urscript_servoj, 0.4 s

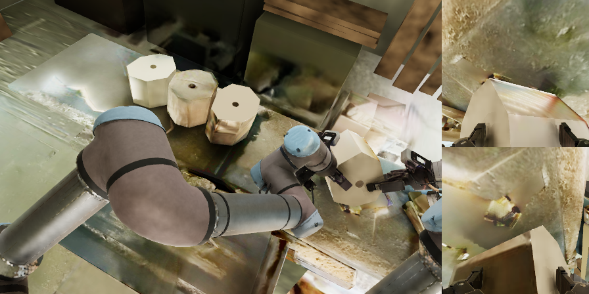R joints 54 -60 91 -97 -53 -90, 624 -440 102, 10 68 -73, -75 53 39, 88. L joints 35 -40 73 -165 -94 -10, 618 -325 106, 33 -59 -74, 75 64 -17, 88. Camera 18 -4 868, 62 5 -78, 22 -97 11
servoj([0.9427, -1.0420, 1.5804, -1.6969, -0.9254, -1.5789]) # right
rq_move(0) # right
servoj([0.6163, -0.7055, 1.2730, -2.8736, -1.6428, -0.1672]) # left
rq_move(0) # left

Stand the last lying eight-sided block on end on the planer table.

servoj([1.0113, -1.0588, 1.5454, -1.5897, -0.9584, -1.4425]) # right
servoj([0.6723, -0.7644, 1.2780, -2.7337, -1.7955, -0.1779]) # left
